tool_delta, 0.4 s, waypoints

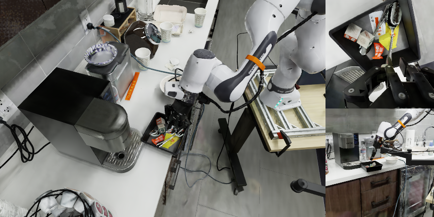R 38 727 444, -28 93 -25, 65 0 -76, 22. Camera 833, 0 80 60, 100 0 0

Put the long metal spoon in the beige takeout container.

R500498571501497504501
